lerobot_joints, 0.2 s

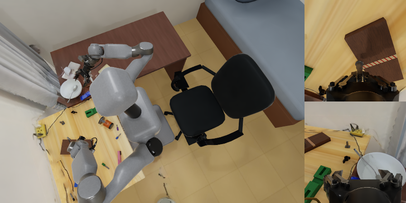R joints -132 53 110 122 49 -34 -52, 294 -456 152, 76 29 -58, 36 -93 1, 88. L joints 110 77 -71 -112 42 -15 12, 450 -76 67, 31 -39 -86, 78 63 -1, 13. Camera -7 210 1188, -13 -28 -95, -90 43 0
{"right_j1.pos": -131.8, "right_j2.pos": 53.0, "right_j3.pos": 110.2, "right_j4.pos": 122.2, "right_j5.pos": 49.2, "right_j6.pos": -33.8, "right_j7.pos": -52.2, "right_grip.pos": 100, "left_j1.pos": 110.5, "left_j2.pos": 77.0, "left_j3.pos": -71.4, "left_j4.pos": -112.1, "left_j5.pos": 41.6, "left_j6.pos": -14.5, "left_j7.pos": 12.0, "left_grip.pos": 14}

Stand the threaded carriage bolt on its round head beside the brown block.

{"right_j1.pos": -131.8, "right_j2.pos": 53.0, "right_j3.pos": 110.2, "right_j4.pos": 122.2, "right_j5.pos": 49.2, "right_j6.pos": -33.8, "right_j7.pos": -52.2, "right_grip.pos": 100, "left_j1.pos": 114.3, "left_j2.pos": 79.6, "left_j3.pos": -74.7, "left_j4.pos": -114.2, "left_j5.pos": 42.9, "left_j6.pos": -12.1, "left_j7.pos": 16.0, "left_grip.pos": 0}
